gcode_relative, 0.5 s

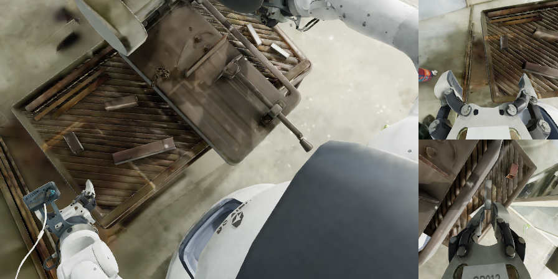R 482 -457 95, 58 26 -77, 59 -79 18, 13. L 450 237 125, 80 -13 -59, -18 -98 -3, 126. Camera 145 43 1112, 16 -15 -98, -69 -73 0

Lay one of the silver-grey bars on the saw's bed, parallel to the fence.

T1 G91 G1 X-33.7 Y8.2 Z14.5 A-9.1 B-5.9 C31.8 S0.0
